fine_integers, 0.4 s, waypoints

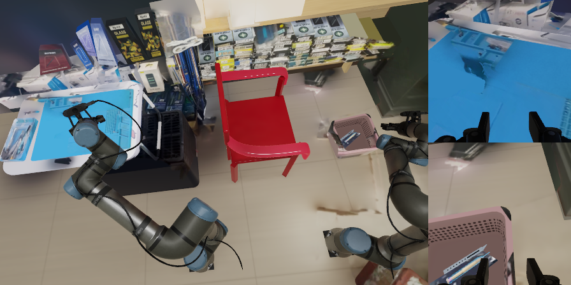R 561 -736 248, 62 6 -79, -3 -99 -11, 42. L 568 745 658, 63 44 -64, 47 -87 -13, 44. Camera -21 171 1516, 43 4 -90, -10 -99 -9
56139,-73616,24788,-28851,972,-9910,4227,56770,74533,65810,-25272,-5488,-11224,4440

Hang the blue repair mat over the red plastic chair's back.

56156,-73647,24906,-28840,961,-9970,4235,58463,61620,64201,-27592,6,-11427,2843
